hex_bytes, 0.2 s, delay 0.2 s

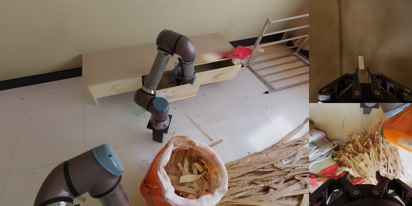R 151 618 -322, 47 87 -14, 27 1 96, 88. L 246 1178 1083, 0 100 0, -23 0 97, 29. Camera 1349, 0 81 59, 100 0 0

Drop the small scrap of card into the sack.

8008008008008008000008377F78257FD7FC7F1AA3
